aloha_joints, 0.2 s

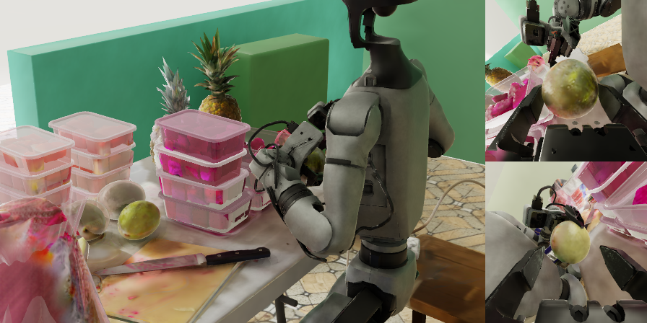R joints 18 -30 -17 -35 49 60 67, 145 -80 144, 20 98 -7, 71 -19 -68, 82. L joints -3 27 -20 -37 3 5 -72, 145 -32 133, -10 -95 -31, -88 23 -42, 76. Camera -329 1191 640, 42 -83 -36, -89 -45 0
[-0.048, 0.471, -0.342, -0.643, 0.053, 0.082, -1.257, 0.93, 0.309, -0.531, -0.303, -0.618, 0.862, 1.044, 1.176, 1.00]

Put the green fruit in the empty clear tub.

[-0.048, 0.471, -0.342, -0.643, 0.052, 0.082, -1.257, 0.43, 0.289, -0.458, -0.204, -0.675, 0.824, 1.057, 1.072, 1.00]
